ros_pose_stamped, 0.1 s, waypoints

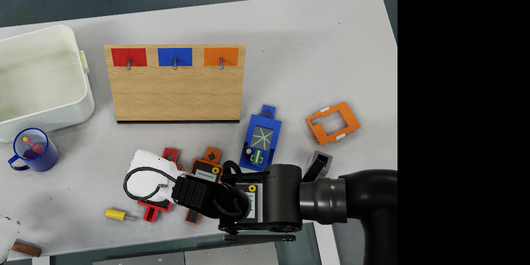R 347 76 121, -23 15 -96, 37 93 6, 18, tips -64 124 174, -72 165 191, -67 123 143, -86 121 132, -107 126 124. L 280 372 41, 0 0 -100, 95 -33 0, 34, tips 29 111 191, 33 180 200, 40 128 150, 61 130 141, 81 136 135. Camera 92 -1 1117, 35 -3 -94, -8 -100 0
right_pose: {position: {x: 0.3468, y: 0.0759, z: 0.1214}, orientation: {x: -0.183, y: -0.973, z: -0.055, w: 0.127}}
right_gripper: {position: 0.0183}
right_thumb: {thumb_x: -0.0636, thumb_y: 0.1236, thumb_z: 0.1743}
right_index: {index_x: -0.0722, index_y: 0.1649, index_z: 0.1914}
right_middle: {middle_x: -0.0666, middle_y: 0.1231, middle_z: 0.1433}
right_ring: {ring_x: -0.0864, ring_y: 0.1213, ring_z: 0.1324}
right_little: {little_x: -0.1071, little_y: 0.1258, little_z: 0.1239}
left_pose: {position: {x: 0.2799, y: 0.3716, z: 0.0409}, orientation: {x: -0.814, y: -0.580, z: -0.001, w: 0.000}}
left_gripper: {position: 0.0339}
left_thumb: {thumb_x: 0.0294, thumb_y: 0.1110, thumb_z: 0.1910}
left_index: {index_x: 0.0329, index_y: 0.1803, index_z: 0.2001}
left_middle: {middle_x: 0.0398, middle_y: 0.1282, middle_z: 0.1498}
left_ring: {ring_x: 0.0606, ring_y: 0.1303, ring_z: 0.1411}
left_little: {little_x: 0.0815, little_y: 0.1356, little_z: 0.1347}

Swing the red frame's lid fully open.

right_pose: {position: {x: 0.3322, y: 0.0820, z: 0.0964}, orientation: {x: -0.178, y: -0.983, z: -0.001, w: -0.034}}
right_gripper: {position: 0.0000}
right_thumb: {thumb_x: -0.0610, thumb_y: 0.1302, thumb_z: 0.1714}
right_index: {index_x: -0.0701, index_y: 0.1547, index_z: 0.1891}
left_pose: {position: {x: 0.2795, y: 0.3714, z: 0.0415}, orientation: {x: -0.814, y: -0.581, z: -0.001, w: 0.000}}
left_gripper: {position: 0.0397}
left_thumb: {thumb_x: 0.0295, thumb_y: 0.1115, thumb_z: 0.1910}
left_index: {index_x: 0.0329, index_y: 0.1801, index_z: 0.2001}
left_ring: {ring_x: 0.0606, ring_y: 0.1303, ring_z: 0.1410}
